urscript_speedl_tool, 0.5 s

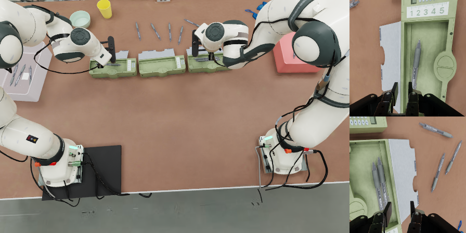R 188 1002 760, 9 88 46, 1 -46 89, 36. L -383 1028 717, -6 93 36, 8 36 -93, 22. Camera 1105, 0 94 35, 100 0 0

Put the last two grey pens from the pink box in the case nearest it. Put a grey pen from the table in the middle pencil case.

speedl(in_tool([-0.115, 0.040, 0.013, 0.52, -0.13, 0.31]), a=5) # right
rq_move(45) # right
speedl(in_tool([0.059, -0.068, 0.016, -0.21, -0.01, -0.53]), a=5) # left
rq_move(168) # left
